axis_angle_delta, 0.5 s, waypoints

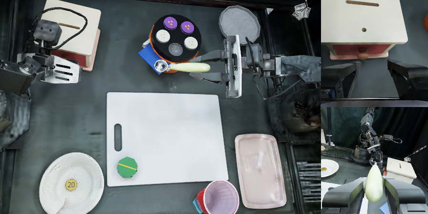R 57 -38 229, 3 99 -16, 98 1 20, 23. L 117 271 89, 55 -34 -76, -28 -94 22, 45. Camera -249 213 854, 30 -24 -92, -7 -97 23

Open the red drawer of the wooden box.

right position: 6.3 -1.7 -0.2; rotation: -0.08 -0.98 0.18 52.8; gripper: 1.0
left position: 1.0 1.4 -0.9; rotation: 0.87 -0.30 0.39 13.9; gripper: 4.5
